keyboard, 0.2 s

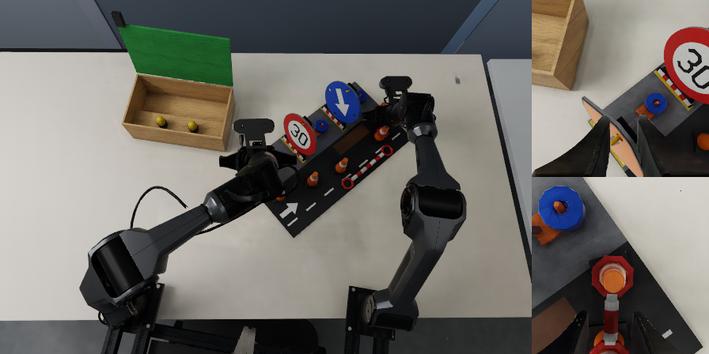R 351 915 466, -1 94 34, 100 0 2, 30. L -6 764 303, 0 81 59, 100 -2 3, 21. Camera 970, 1 95 30, 100 -1 0

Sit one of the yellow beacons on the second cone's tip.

R> r12 s4 L> a17 r3 w13 k1 e1 j1 x1
